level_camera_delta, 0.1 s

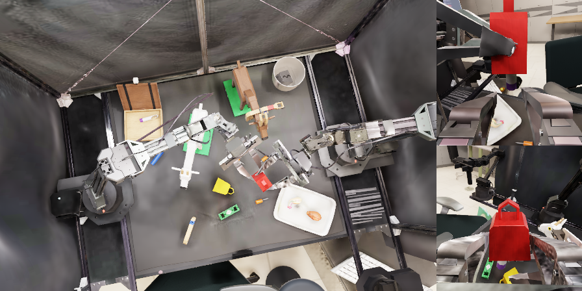R 145 1008 52, -79 28 -54, -60 -17 78, 49. L 134 1070 71, 60 21 -77, -80 14 -58, 29. Camera 1346, 1 99 15, 100 -1 0

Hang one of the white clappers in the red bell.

R500500500500500500490 L500492496500501498502
